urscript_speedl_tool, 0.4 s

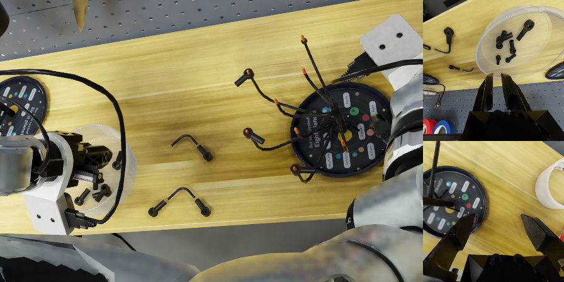R 4 681 351, -17 87 46, 89 -7 45, 82. L -375 643 327, 16 89 43, -95 1 32, 14. Camera 697, -30 85 43, 94 33 0

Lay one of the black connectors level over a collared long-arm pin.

speedl(in_tool([-0.002, 0.000, 0.000, 0.00, 0.00, 0.00]), a=5) # right
rq_move(0) # right
speedl(in_tool([0.000, 0.000, 0.000, 0.00, 0.00, 0.00]), a=5) # left
rq_move(211) # left
